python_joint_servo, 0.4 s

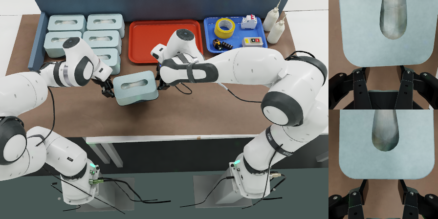R joints 25 -1 22 -132 22 142 -67, 351 23 118, -3 31 -95, 99 16 2, 52. L joints -35 -30 11 -159 -15 133 69, 325 244 100, -7 -27 -96, -98 -16 11, 51. Camera -292 11 1175, 43 -1 -90, -2 -100 0
right.servo_j([0.430, -0.022, 0.376, -2.310, 0.377, 2.486, -1.171])
right.gripper.move(0.052)
left.servo_j([-0.605, -0.524, 0.187, -2.782, -0.258, 2.318, 1.206])
left.gripper.move(0.051)

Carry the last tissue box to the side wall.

right.servo_j([0.494, 0.121, 0.409, -2.174, 0.329, 2.547, -1.041])
left.servo_j([-0.582, -0.598, 0.224, -2.809, -0.221, 2.298, 1.273])
left.gripper.move(0.052)
